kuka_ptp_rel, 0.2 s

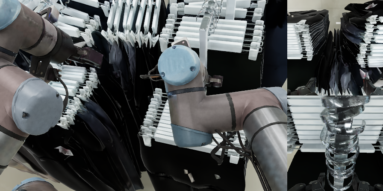R joints 112 -96 117 -144 -102 19, 479 29 1233, 58 0 -82, -1 100 0, 54. L joints 73 -126 112 -103 -82 -14, 376 309 1367, 48 -1 -88, 1 100 -1, 88. Camera -37 -91 1860, 53 33 -78, 33 -93 -17

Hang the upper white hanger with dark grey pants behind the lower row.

R: PTP_REL {A1 0.21, A2 -0.11, A3 0.10, A4 0.14, A5 -0.26, A6 0.50}
R: GRIP(69.6)
